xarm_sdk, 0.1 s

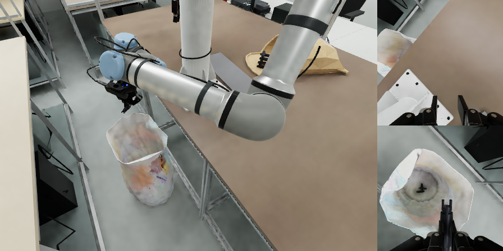R -385 9 47, -20 16 -97, -61 75 25, 12. L 21 254 258, -26 -5 -96, 71 66 -23, 33. Camera -474 -682 634, 34 57 -75, 85 -52 -2
right.set_servo_cartesian([-385.4, 9.3, 47.1, 165.3, -3.1, -139.9])
right.set_gripper_position(113)
left.set_servo_cartesian([20.7, 254.2, 257.7, -166.8, -7.7, 131.1])
left.set_gripper_position(317)

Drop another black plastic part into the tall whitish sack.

right.set_servo_cartesian([-393.6, 13.1, 49.0, 165.0, -3.3, -140.4])
right.set_gripper_position(0)
left.set_servo_cartesian([20.7, 254.3, 257.4, -166.8, -7.6, 131.1])
left.set_gripper_position(316)
